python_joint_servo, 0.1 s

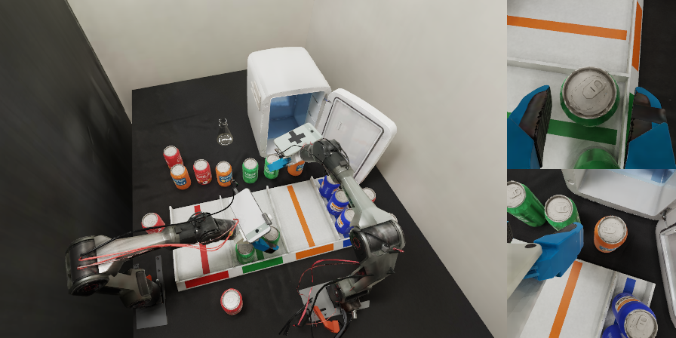R joints -1 95 -86 11 50 120, 441 -133 163, 52 27 -81, 49 -87 2, 88. L joints 8 83 -55 -4 27 142, 169 -82 120, 25 -59 -77, -92 -39 -1, 66. Camera -131 -11 971, 56 -2 -83, -1 -100 2
right.servo_j([-0.020, 1.657, -1.505, 0.201, 0.875, 2.091])
right.gripper.move(0.088)
left.servo_j([0.145, 1.452, -0.960, -0.070, 0.473, 2.483])
left.gripper.move(0.066)

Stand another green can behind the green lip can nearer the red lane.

right.servo_j([-0.043, 1.757, -1.599, 0.237, 0.916, 2.036])
right.gripper.move(0.089)
left.servo_j([0.145, 1.392, -0.990, -0.052, 0.612, 2.465])
